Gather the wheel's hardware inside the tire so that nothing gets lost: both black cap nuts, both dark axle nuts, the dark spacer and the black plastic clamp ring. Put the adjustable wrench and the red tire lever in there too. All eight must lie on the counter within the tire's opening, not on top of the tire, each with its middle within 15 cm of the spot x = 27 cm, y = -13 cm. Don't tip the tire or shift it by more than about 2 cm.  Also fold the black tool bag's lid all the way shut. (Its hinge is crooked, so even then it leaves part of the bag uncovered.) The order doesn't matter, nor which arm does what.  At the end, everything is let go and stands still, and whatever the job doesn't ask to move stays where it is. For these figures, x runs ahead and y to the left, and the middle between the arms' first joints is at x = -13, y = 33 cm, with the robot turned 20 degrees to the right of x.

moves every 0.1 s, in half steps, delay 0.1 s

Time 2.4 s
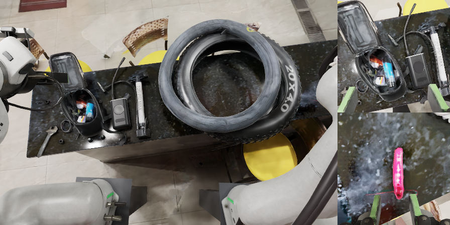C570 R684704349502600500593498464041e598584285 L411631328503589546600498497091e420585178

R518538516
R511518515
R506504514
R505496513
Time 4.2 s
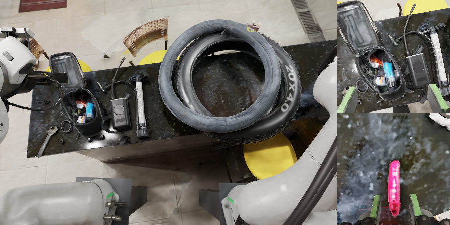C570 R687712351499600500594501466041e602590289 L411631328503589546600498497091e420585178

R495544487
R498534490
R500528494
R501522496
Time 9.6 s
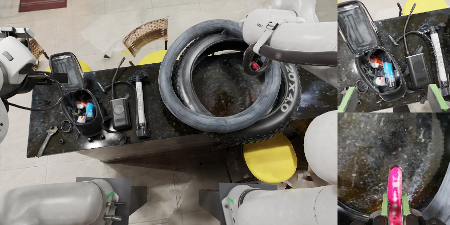C570 R579683369499600499584501554019e571564263 L411631328503589546600498497091e420585178

R461662537503486497490
R475658534501492499490
R489634533
R497614533
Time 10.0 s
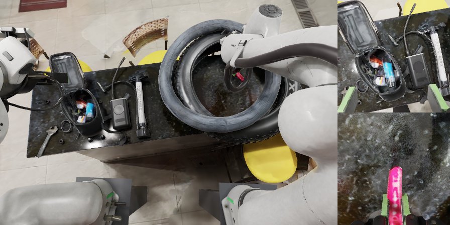C570 R573704370500600499580501560019e568570274 L411631328503589546600498497091e420585178

R503584532
R507562534
R509542535
R509530535
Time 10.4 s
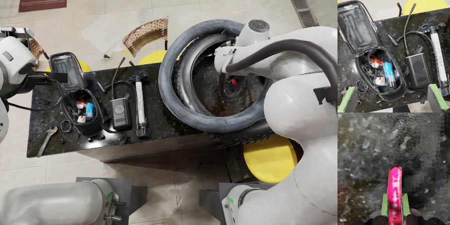C570 R571717370500600499579501561019e566575282 L411631328503589546600498497091e420585178

R510522534
R510518534
R510514534
R508512532
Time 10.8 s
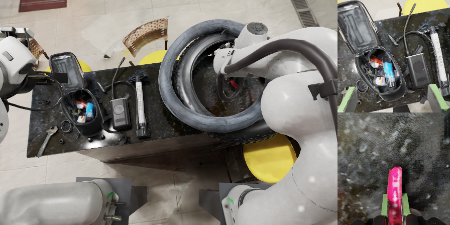C570 R571719370500600499579500561019e566577283 L411631328503589546600498497091e420585178

R510508531
R510508531
R510508531
R510508531
R508508527
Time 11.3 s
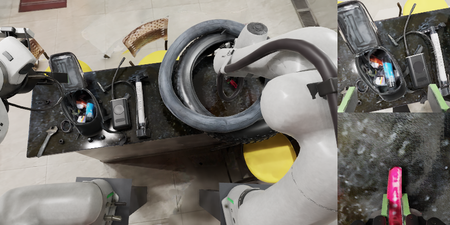C570 R572720371500600499580500560019e566577284 L411631328503589546600498497091e420585178

R505506518
R502504510
hold
hold
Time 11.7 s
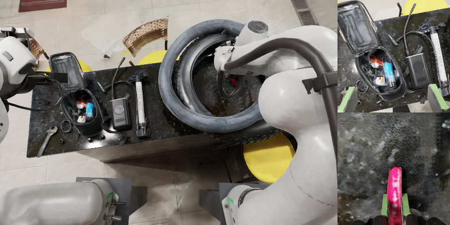C570 R573721374500600500580500560019e567579286 L411631328503589546600498497091e420585178

R498496496
R498496496
R500496494
R500496494
R501496496
R501496496
R501496496
R501496496
R501496496
R501496496
R501496496
R500496494
R500498494
R500498494
R500500494
hold
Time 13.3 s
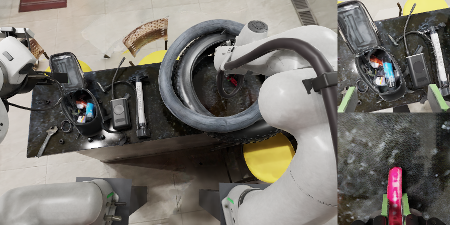C570 R573721374500600500580500560019e567579286 L411631328503589546600498497091e420585178

hold
hold
hold
hold
R500494503500498500524
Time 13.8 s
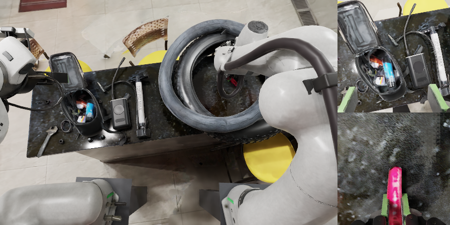C570 R573721374500600500580500560019e567579286 L411631328503589546600498497091e420585178

R500490503500498500524
R499474501500498500524
R500460500500498500515
R493424496501498501505
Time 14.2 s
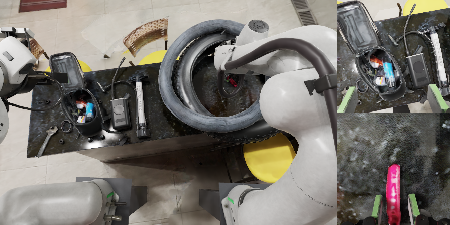C570 R572718374499600500580501560043e567577284 L411631328503589546600498497091e420585178

R487396491
R458374472504498501500
R429366454507498501500
R402370435507500501500
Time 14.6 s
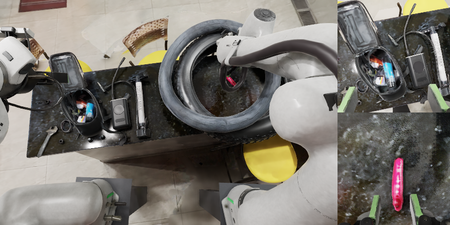C570 R569705374497600501579502561043e567572276 L411631328503589546600498497091e420585178

R388376424507500501500
R380388417509500502500
R379398416510502504500
R376412413511502502500
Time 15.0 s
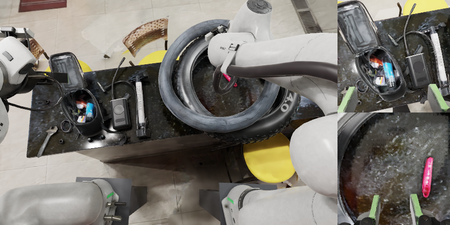C570 R551686365493600504578503563043e567563259 L411631328503589546600498497091e420585178

R374420412511502502500
R370432414511502502500
R367440414511502502500
R365452417510502504500
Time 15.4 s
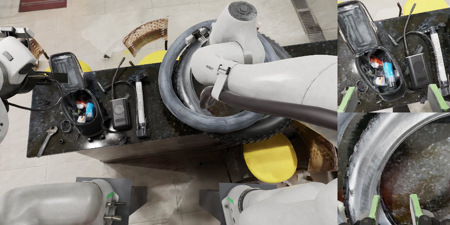C570 R530674352490599509577502564043e568559244 L411631328503589546600498497091e420585178

R361460418512504505500
R358470421513504507500
R352478424513504507500
R350490427514504508500
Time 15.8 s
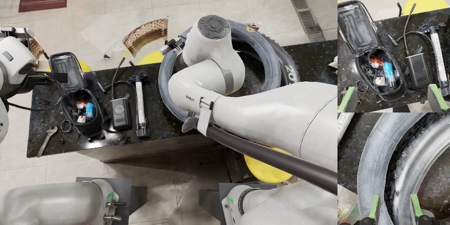C570 R508668338487598512576501566043e568558234 L411631328503589546600498497091e420585178

R345498429513504509500
R346512432513504509500
R344520433512504508500
R343536437512504508500
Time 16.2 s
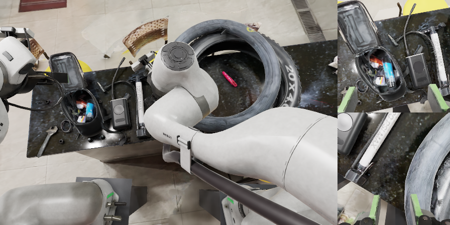C570 R485668325484597517575501566043e566558231 L411631328503589546600498497091e420585178

R339550442510504507500
R335566446509504508500
R329574449505502510500
R329586452503502511500
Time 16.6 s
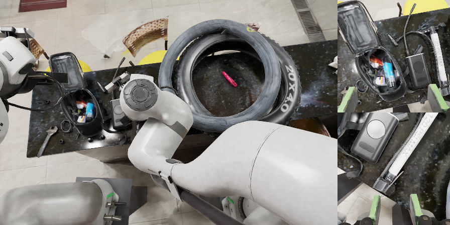C570 R466674313483596524575497566043e560559236 L411631328503589546600498497091e420585178

R328598454500502511500
R334608456499504510500
R340616459498504509500
R356614468498504509500
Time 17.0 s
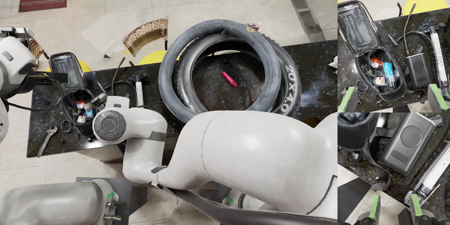C570 R446686304481595526574497567043e549563248 L411631328503589546600498497091e420585178

R370612476498504509500
R390598484498504509500
R407586488499502507500
R425566493499502507500
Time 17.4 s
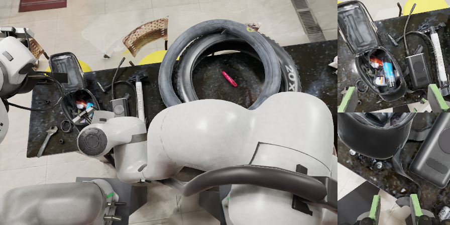C570 R432700298480595525575498566043e536571258 L411631328503589546600498497091e420585178

R438550497500502506500
R452534499500502506500
R460524502500502506500
R469518501500502506500
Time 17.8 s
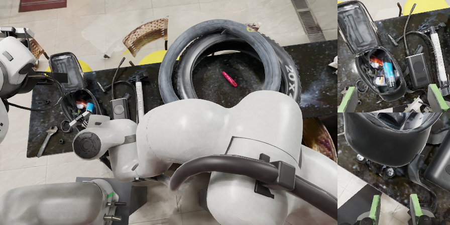C570 R427706297480595525575498567043e530576261 L411631328503589546600498497091e420585178

R473516503500502506500
R475516501500502506500
R475516501500502506500
R479514500
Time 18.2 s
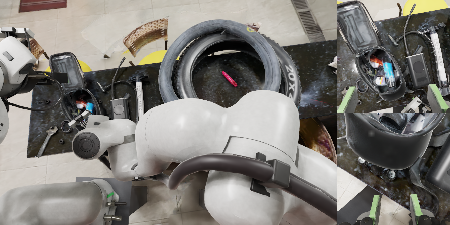C570 R426706298479594525575499566043e529576261 L411631328503589546600498497091e420585178

R484512499
R490506499
R496500502
hold
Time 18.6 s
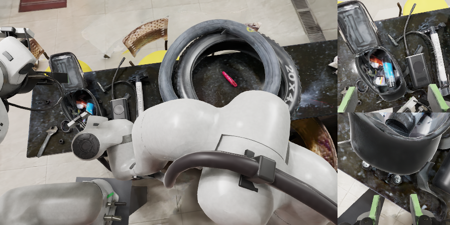C570 R424708297478594525575500566043e527578262 L411631328503589546600498497091e420585178

R503496500
R504496498
R504498498
R504498498
R504498498
R504498498
R504498498
R504498498
R504498498
R504498498
R504498498
R504498498
R504498498
R504496498
R503496500
hold
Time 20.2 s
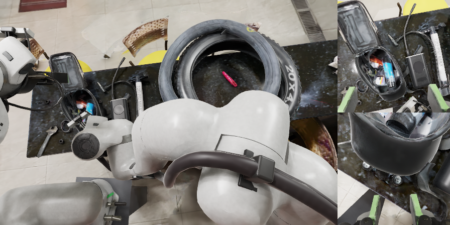C570 R423708297477594525575500566043e527578262 L411631328503589546600498497091e420585178

hold
hold
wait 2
R497512506503500503500
R496524510507500507500
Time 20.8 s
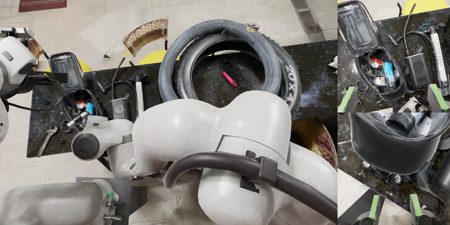C570 R424708297477594526575500566043e527578262 L411631328503589546600498497091e420585178

R492538514509500508500
R488550513507502507500
R484554512504502504500
R481544509
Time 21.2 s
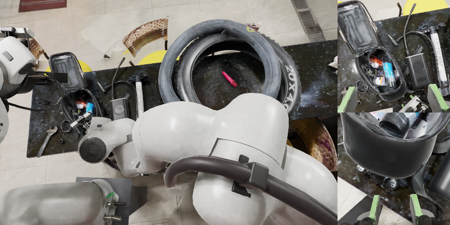C570 R425711299475592530575499566043e526579261 L411631328503589546600498497091e420585178

R474538511
R471534514
R471534514
R472536513
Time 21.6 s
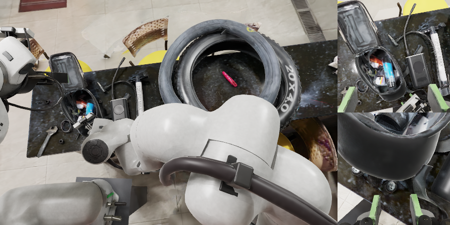C570 R424715300475592531576499565043e523581261 L411631328503589546600498497091e420585178

R474532511
R474532511
R474532511
R475530510
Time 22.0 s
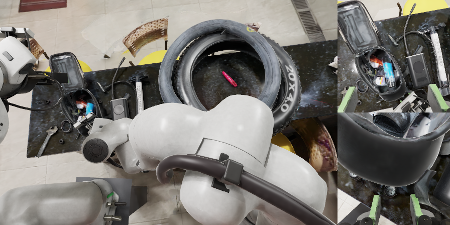C570 R424717301475592531576499565043e522583262 L411631328503589546600498497091e420585178

R476526508
R478522507
R479518505
R479516505
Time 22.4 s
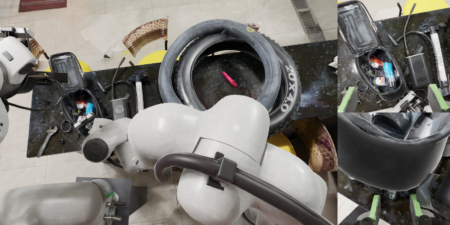C570 R423718302475592531576499565043e520584263 L411631328503589546600498497091e420585178

R480516504
R483516504
R489512503
R492508503
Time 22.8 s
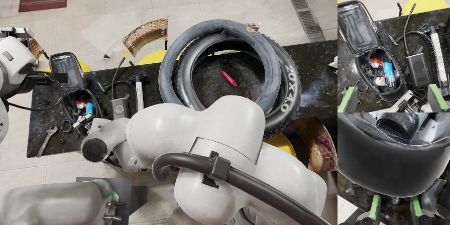C570 R421720302474592531576500565043e519586263 L411631328503589546600498497091e420585178

R496502502
hold
R503496500
R504496498
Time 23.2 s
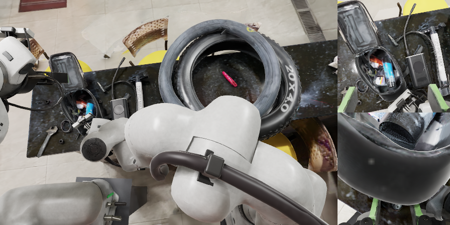C570 R420721302474591531576500565043e518587264 L411631328503589546600498497091e420585178

R504496498
R504496498
R504496498
R504496498
R504496498
R504496498
R504496498
R504496498
R504496498
R504496498
R504498498
R504500498
R504500498
hold
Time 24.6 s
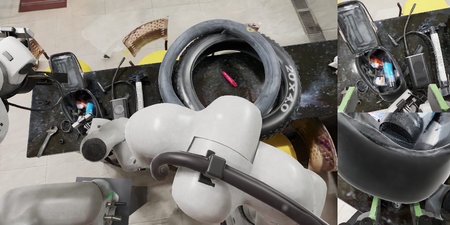C570 R420720302474591531576500565043e519587264 L411631328503589546600498497091e420585178

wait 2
R499502501
R499504501
R499504501
R499506501
R499506501
R499506501
R499508501
R499508501
R497508500
R497510500
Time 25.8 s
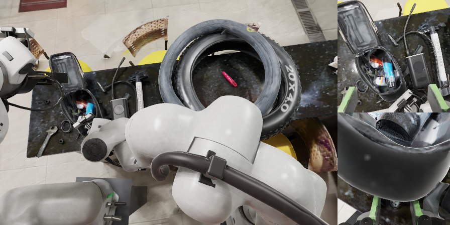C570 R421721302474592531576500565043e519586263 L411631328503589546600498497091e420585178

R496510499
R496510499
R496510499
R496510502
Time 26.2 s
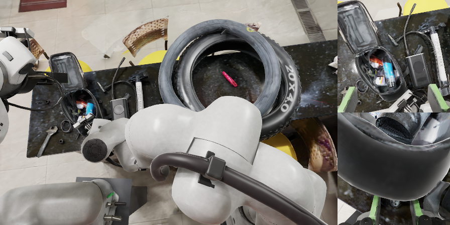C570 R421721302474592531576499565043e518587263 L411631328503589546600498497091e420585178

R496510502
R496508502
R493508502
R493506502
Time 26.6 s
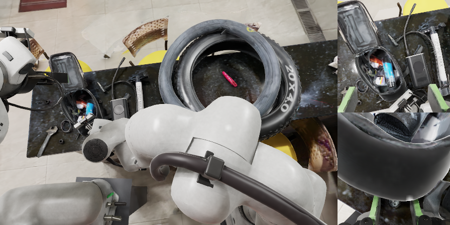C570 R421722302474592531576499565043e518587263 L411631328503589546600498497091e420585178

R493506502
R493506502
R493506502
R493506502
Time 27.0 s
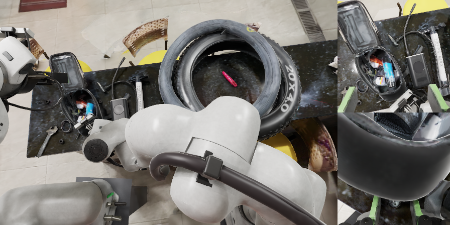C570 R421723302474592531576500565043e518587264 L411631328503589546600498497091e420585178

R494504503
R496506502
R496506502
R497506500
R499508501
R499508501
R500500500
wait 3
R500498500500500500460
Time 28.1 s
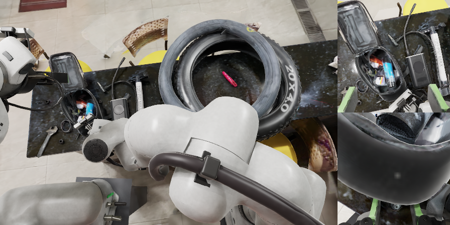C570 R421723302474591531576500565043e517588263 L411631328503589546600498497091e420585178

R500496500499500501460
R501498499499500501460
R503500497500500500471
R503500497500500500482
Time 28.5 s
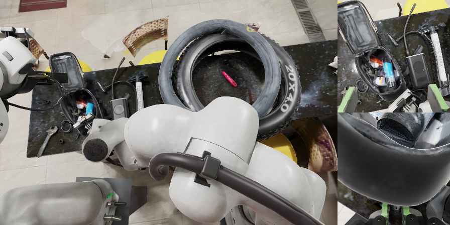C570 R420722302473591531576500565018e518587263 L411631328503589546600498497091e420585178

R503500497499500499483
R508488494499500499483
R512476490
R528450490
R545424492
R579396515
R608378536
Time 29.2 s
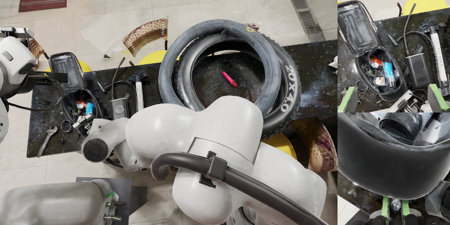C570 R421719302472591530576501565018e520585263 L411631328503589546600498497091e420585178

R633366554500502494490
R647362562500502494490
R653362561498502493490
R654364560497502492490
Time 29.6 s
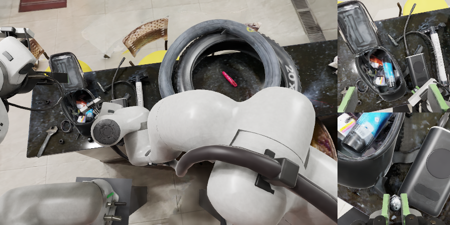C570 R434702312473591530577503563018e534574262 L411631328503589546600498497091e420585178

R654374563497504492490
R656382567497504489490
R656396572497506489490
R655404577494506489490
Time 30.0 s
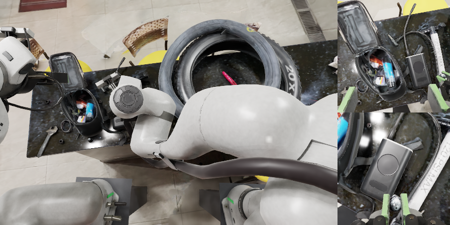C570 R453684326474592529580504560018e550564254 L411631328503589546600498497091e420585178

R653418578491508489490
R654430581491508489490
R655444582490508491490
R654456581487510491490
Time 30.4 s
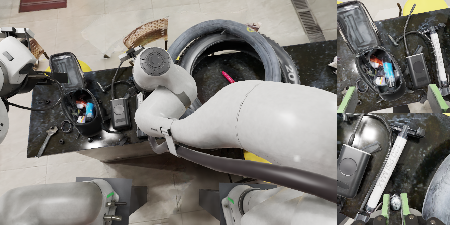C570 R478673343481594527585502553018e558560248 L411631328503589546600498497091e420585178

R655470577486512492490
R655480574486512492490
R657496563484512494490
R658508553483512495490
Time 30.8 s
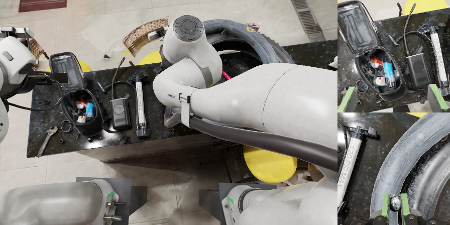C570 R499671356487596524589501546018e562560248 L411631328503589546600498497091e420585178

R656526540483512495490
R656540531483512495490
R651558519481512497490
R649570509481512497490
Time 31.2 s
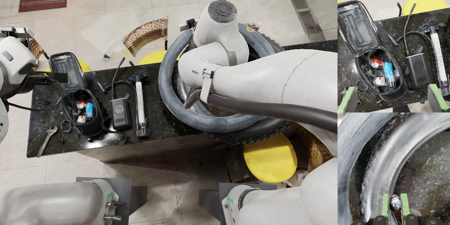C570 R528676365493598519593500536018e565560252 L411631328503589546600498497091e420585178

R646584495483510498490
R642592487486510498490
R631604479487508499490
R621612478490508499490
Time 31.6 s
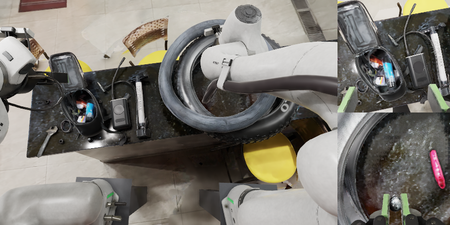C570 R552690365497599511596499528018e568563259 L411631328503589546600498497091e420585178

R600618477492506500490
R584620479494504500490
R556610483
R538598488497500503490
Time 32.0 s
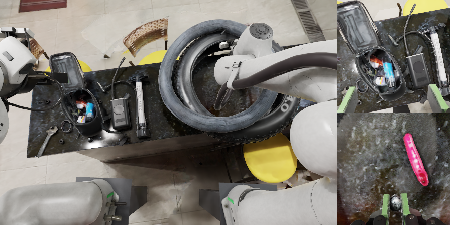C570 R567708362500600508597498524018e570567269 L411631328503589546600498497091e420585178

R518574492
R510554495
R503534500
R501522501
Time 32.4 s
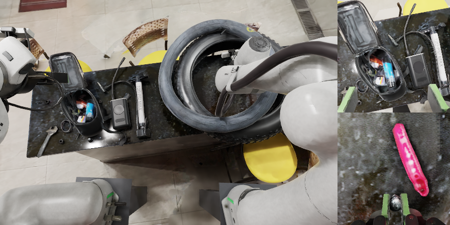C570 R569718360500600507597499523018e570571276 L411631328503589546600498497091e420585178

R500512503
R499508504
R499502504
R499500504
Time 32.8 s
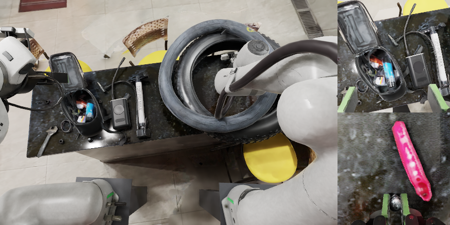C570 R570721360500600507597499523018e570572278 L411631328503589546600498497091e420585178

R499498504
R499498504
hold
hold
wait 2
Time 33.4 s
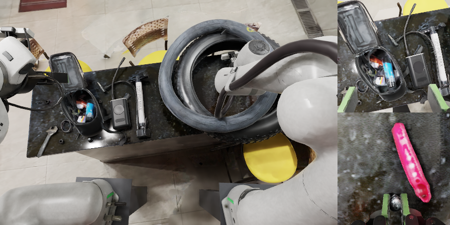C570 R570721360499600507597499524018e570572278 L411631328503589546600498497091e420585178

hold
hold
hold
hold
